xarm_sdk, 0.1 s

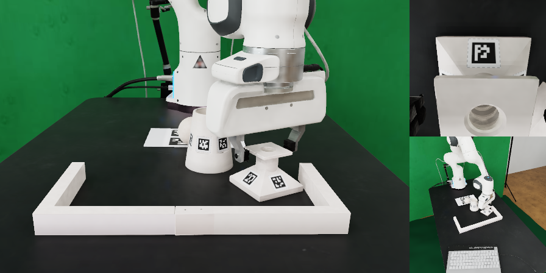R 517 87 62, -1 0 -100, -43 90 1, 79. Camera 1092 -43 265, -95 5 -30, 5 100 2
arm.set_servo_cartesian([517.0, 86.7, 62.2, 179.6, -0.2, -154.5])
arm.set_gripper_position(839)

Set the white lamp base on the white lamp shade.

arm.set_servo_cartesian([518.6, 86.6, 58.0, 180.2, -0.2, -154.5])
arm.set_gripper_position(564)
